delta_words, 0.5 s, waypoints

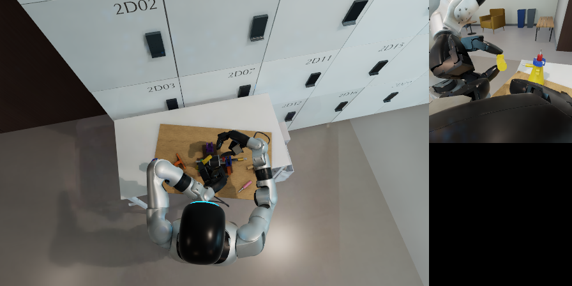R 36 972 341, -80 23 -55, -55 7 83, 24, tips -27 69 135, -27 100 127, -55 42 57. L -29 980 293, -47 1 88, 45 86 23, 20, tips 26 64 128, 29 92 124, 56 43 50. Camera 1181, 1 93 36, 100 -1 0

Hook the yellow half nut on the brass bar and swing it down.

R left 20 up 4 near 8 tipaway 1 ccw 2 tipright 1 open 7t500501500i500499500 L down 1 away 2 tipaway 1 cw 1 tipleft 1 close 20t500500500i500500500
